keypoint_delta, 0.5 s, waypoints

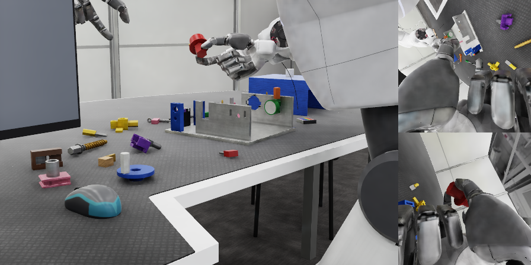R 6 42 1211, -85 -9 -51, 37 -80 -47, 22, tips -50 -81 195, -48 -112 195, -28 -79 94, -8 -80 88, 11 -86 81. L -170 -13 1006, 66 75 7, -63 50 59, 52, tips -55 69 193, -54 133 194, -26 85 90, -5 87 85, 13 92 75. Camera 251, 0 20 98, 100 0 0

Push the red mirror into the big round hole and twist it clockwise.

R496509487507461494502486508t500500500i500500500m500500500 L500500500497503503503498497t500501500i500499500
